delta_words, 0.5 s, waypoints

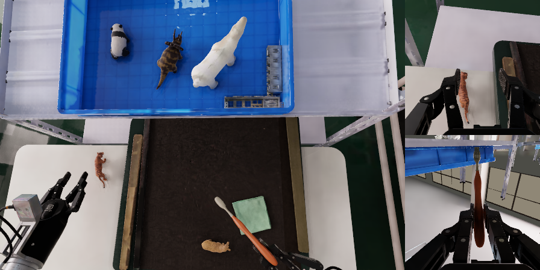R 60 540 -96, -72 -7 69, -70 7 -72, 13. L -438 703 60, 6 52 85, 99 -11 0, 51. Camera 895, -10 97 24, 99 10 0

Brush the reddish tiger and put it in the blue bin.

R left 1 down 1 away 1 tipaway 0 close 13 L left 5 down 55 near 5 tipnear 3 ccw 7 tipleft 4 close 1
